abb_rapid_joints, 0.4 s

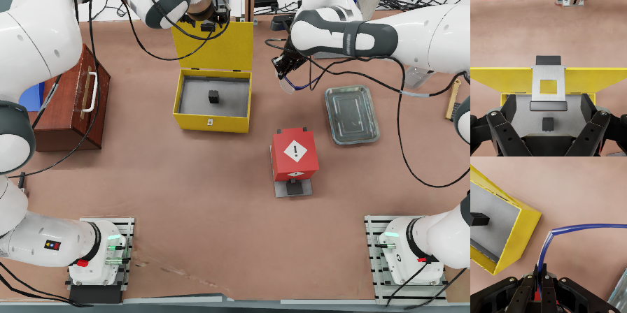R joints 20 24 14 -100 12 126 4, 534 -124 206, -10 25 -96, 34 -90 -27, 8. L joints -11 22 -30 -89 26 124 -45, 620 112 358, 38 -4 -92, -10 -100 1, 80. Camera -39 5 1038, 32 4 -95, -1 -100 -5
T_ROB_R: MoveAbsJ [19.8,23.9,14.2,-100.3,11.8,126.2,4.3], vmax, fine, tool0;
T_ROB_R: g_MoveTo 7.6;
T_ROB_L: MoveAbsJ [-11.1,21.8,-30.1,-89.4,26.3,124.0,-45.2], vmax, fine, tool0;
T_ROB_L: g_MoveTo 80.2;

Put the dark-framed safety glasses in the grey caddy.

T_ROB_R: g_MoveTo 0.1;
T_ROB_L: MoveAbsJ [-10.9,21.0,-30.2,-90.0,26.0,124.2,-44.6], vmax, fine, tool0;
T_ROB_L: g_MoveTo 80.5;
